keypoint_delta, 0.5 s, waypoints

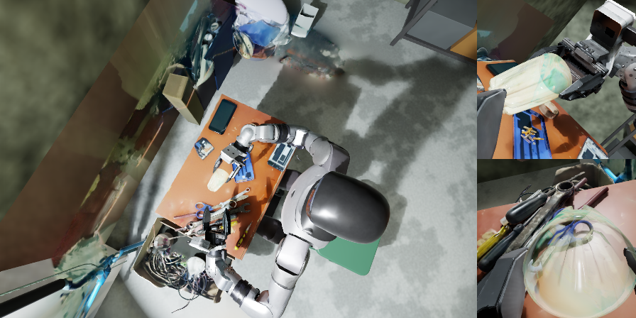R -58 796 111, -55 36 -75, -79 8 61, 51. L -70 764 -7, 0 -12 99, 77 -63 -8, 77. Camera 933, 0 98 21, 100 0 0

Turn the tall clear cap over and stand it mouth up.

R488488487503545525522542514 L513481468485526515461507486
